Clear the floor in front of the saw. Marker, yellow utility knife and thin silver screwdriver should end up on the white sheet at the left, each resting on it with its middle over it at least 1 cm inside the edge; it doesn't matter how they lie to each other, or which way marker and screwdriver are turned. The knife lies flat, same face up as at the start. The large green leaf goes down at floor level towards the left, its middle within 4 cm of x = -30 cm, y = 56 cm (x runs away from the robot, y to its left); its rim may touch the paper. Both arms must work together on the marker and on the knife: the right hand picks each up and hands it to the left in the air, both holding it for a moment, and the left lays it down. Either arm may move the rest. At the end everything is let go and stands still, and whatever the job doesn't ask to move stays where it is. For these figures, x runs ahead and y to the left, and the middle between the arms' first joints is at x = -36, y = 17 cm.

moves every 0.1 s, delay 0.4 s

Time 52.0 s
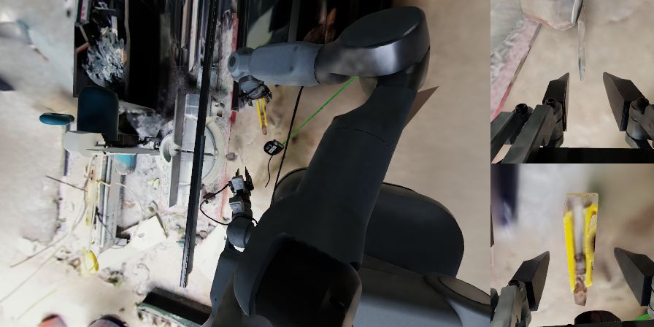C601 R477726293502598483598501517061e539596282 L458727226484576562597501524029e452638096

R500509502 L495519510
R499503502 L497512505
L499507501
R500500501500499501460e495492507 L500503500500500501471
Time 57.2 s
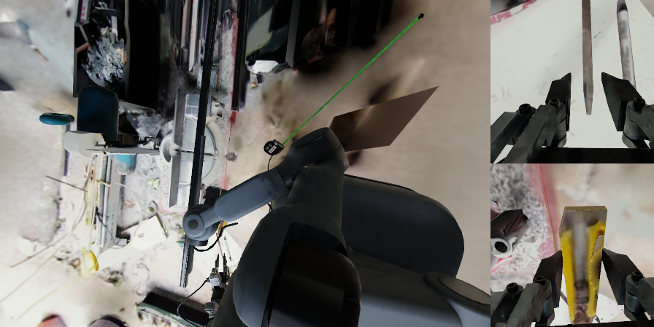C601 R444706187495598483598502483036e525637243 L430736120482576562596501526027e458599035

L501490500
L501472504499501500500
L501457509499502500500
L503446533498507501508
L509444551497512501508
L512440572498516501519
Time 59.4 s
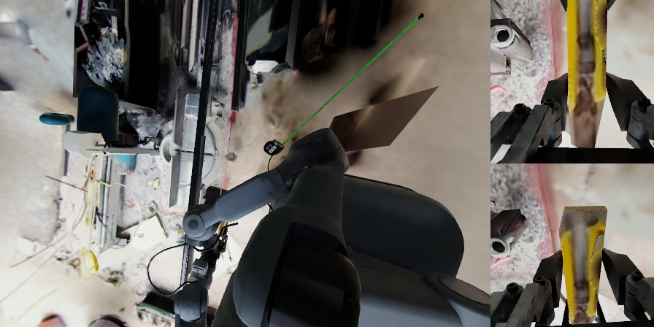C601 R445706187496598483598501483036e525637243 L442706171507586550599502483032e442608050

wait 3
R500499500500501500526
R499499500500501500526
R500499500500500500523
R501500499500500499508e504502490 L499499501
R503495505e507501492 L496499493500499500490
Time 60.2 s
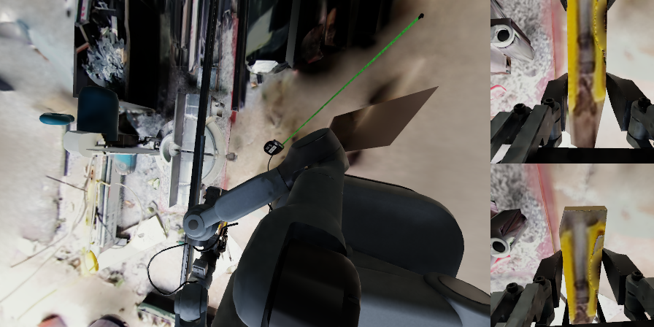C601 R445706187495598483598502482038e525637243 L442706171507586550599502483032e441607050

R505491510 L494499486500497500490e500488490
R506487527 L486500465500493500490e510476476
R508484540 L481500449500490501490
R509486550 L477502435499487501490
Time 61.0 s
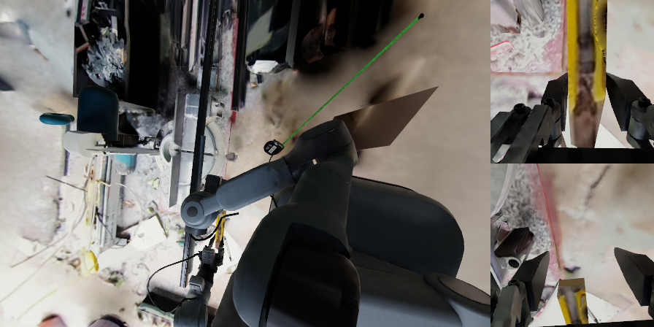C601 R447699201496598482598501482061e531631250 L435707150500586550600502497032e448595038

R505496528e504474531 L478541433498487500490
R503498516 L483548448499491500490
R503500505 L489552460498494500490
R502501501e497490512 L496545481499497499490e503530511
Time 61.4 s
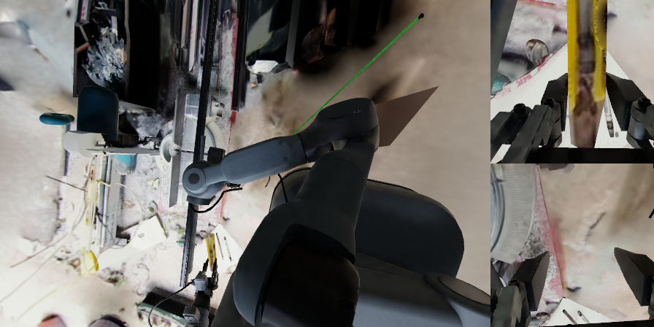C601 R451696220495598482598501481061e537623259 L426712124490586550599502517032e456584030

Re495488516 L498538490e504529511
R501500503 L497523496
L498512497
L498504498499499501519
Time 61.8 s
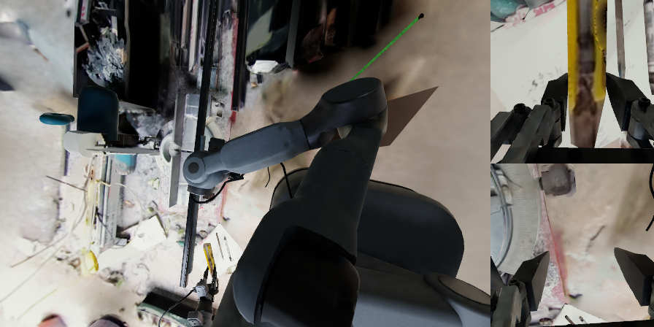C601 R451696223495598483598501481061e538617266 L422730109486586549597501525032e457589031

Re494490513 L499501500500500501519
Re494490513 L499500500500500500516
L499500500500500500505
L498500500
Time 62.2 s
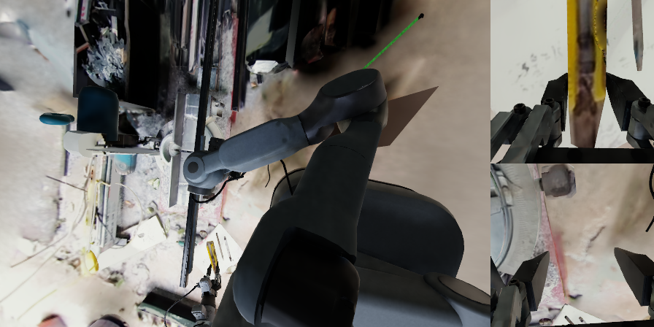C601 R451696224495599483598501482061e537615269 L421736108486586548597501526033e457595033

L498500500
hold
hold
hold
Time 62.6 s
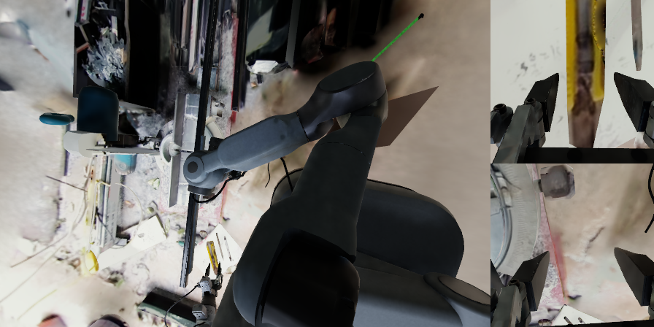C601 R452696224496599484598501482061e535613271 L421736108486586548597501526050e457595033

hold
hold
L500495500
L500490500
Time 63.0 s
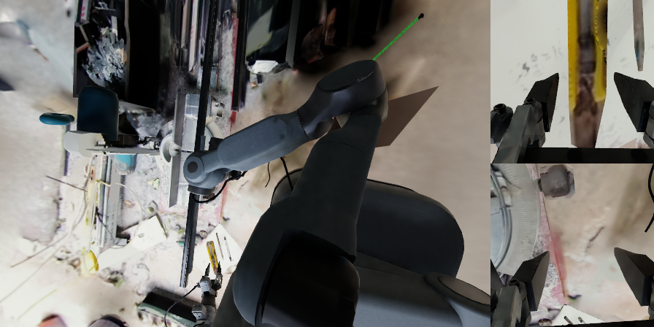C601 R452696224496599483598501482061e535613272 L421736108485586548597502526050e458595033

L501472498
L501457497
L503450493
L507449491
L507464492
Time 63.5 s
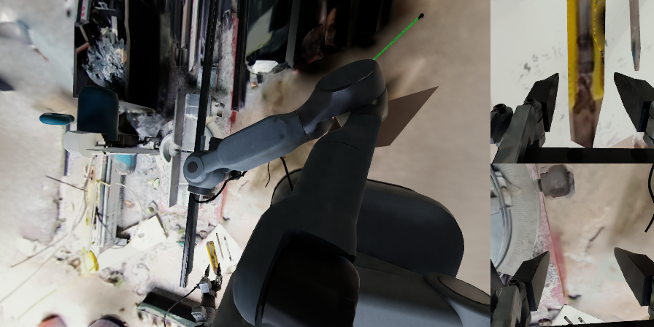C601 R452696224496599483598501482061e535613272 L422732107486587548596501526050e459590031

L504479498
L503491502
L500496500
L500498501
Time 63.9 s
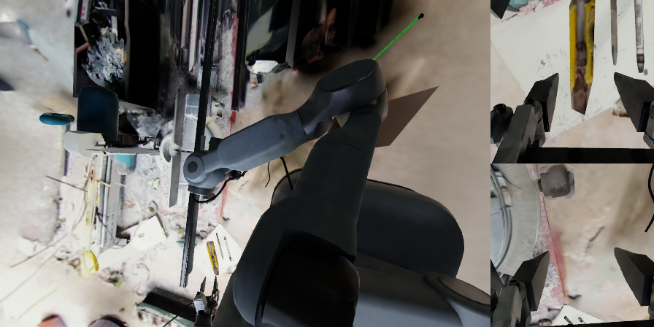C601 R452696224496599483598501482061e535613272 L423714102485587547596502526050e462576025

hold
hold
hold
hold
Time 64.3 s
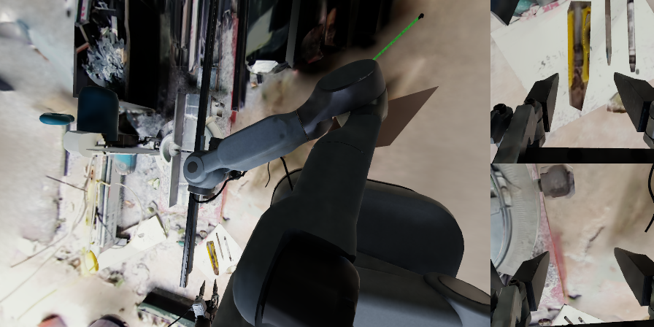C601 R452696224496599483598501482061e535613272 L424712102485587548597502526050e463573024

hold
hold
hold
hold
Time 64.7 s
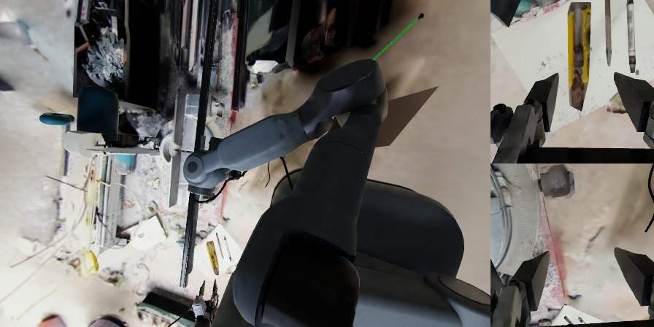C601 R452696224496599483598501482061e535613272 L424711102485586548596502526050e463573024

hold
hold
hold
hold
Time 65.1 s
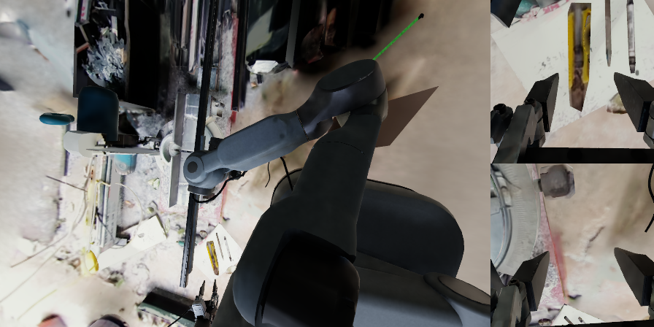C601 R452696224496599483598501482061e535613272 L424711102485586548596502526050e463573024

hold
hold
hold
hold
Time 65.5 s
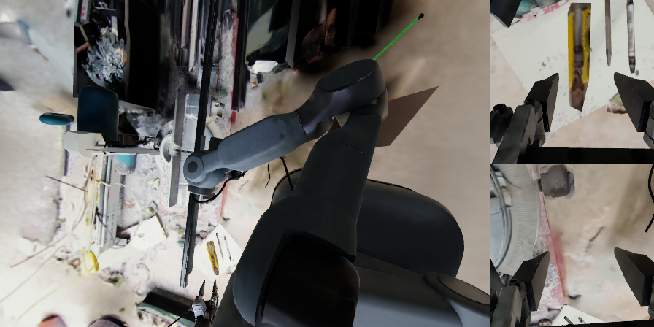C601 R452696224496599483598501482061e535613272 L424711102485586548596502526050e463573024

done
